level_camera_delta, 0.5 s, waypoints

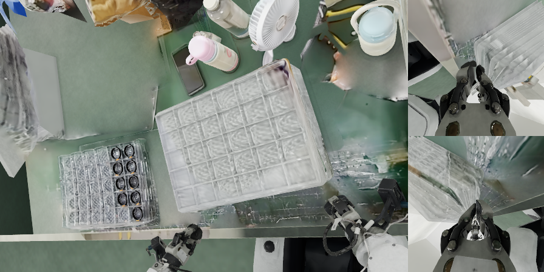R -108 844 -165, -54 75 39, 32 61 -73, 0. L -520 873 -303, 21 74 64, -19 -61 77, 0. Camera 945, -49 87 -1, 87 49 0

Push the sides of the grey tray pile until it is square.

R538472557526440485501 L439492535516557524500
